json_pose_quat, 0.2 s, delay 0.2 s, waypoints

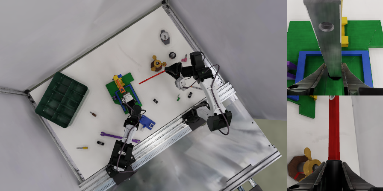R 323 -259 247, 46 81 -36, 70 -8 71, 20. L 368 15 75, 95 -13 -28, -13 -99 3, 16. Camera 205 -15 1425, 6 -4 -100, -56 -83 0
{"right": {"position": [0.323, -0.259, 0.247], "rotation": [0.053, -0.473, -0.675, -0.565], "gripper": 0.020}, "left": {"position": [0.368, 0.015, 0.075], "rotation": [0.048, 0.798, -0.043, 0.599], "gripper": 0.016}}

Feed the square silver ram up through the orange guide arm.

{"right": {"position": [0.322, -0.259, 0.247], "rotation": [0.053, -0.474, -0.674, -0.564], "gripper": 0.000}, "left": {"position": [0.367, 0.017, 0.086], "rotation": [0.049, 0.800, -0.046, 0.596], "gripper": 0.010}}
